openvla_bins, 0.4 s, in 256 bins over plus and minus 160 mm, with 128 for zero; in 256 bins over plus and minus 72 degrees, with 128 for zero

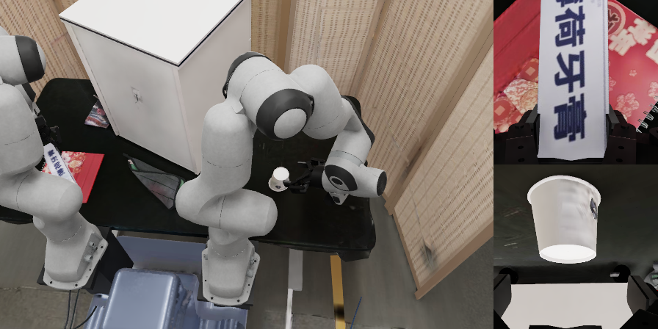R 155 32 1292, -66 -6 75, -59 67 -45, 85. L -708 -37 1387, 27 81 52, -82 47 -32, 41. Camera 1200, 0 -56 -83

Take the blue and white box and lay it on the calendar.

113 129 149 146 106 143 255 128 134 137 128 128 128 28
